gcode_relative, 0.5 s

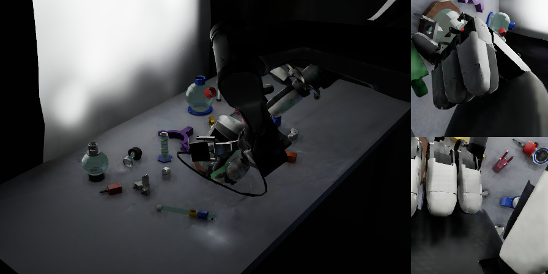R 485 -97 150, 91 -36 -20, -7 -61 79, 62, tips 42 117 70, 45 30 77, 27 74 5, 40 74 -9, 51 73 -27. L 368 174 60, 6 -17 -98, 73 -66 16, 20, tips 36 -95 68, 35 -49 70, 12 -75 5, 24 -76 -10, 38 -77 -26. Camera -248 942 737, 56 -66 -51, -76 -65 0

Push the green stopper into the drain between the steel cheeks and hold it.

T1 G91 G1 X0.0 Y0.0 Z0.0 A0.0 B0.0 C0.0 S59.6
T2 G91 G1 X12.9 Y8.9 Z-7.9 A13.6 B-11.7 C-8.0 S0.0
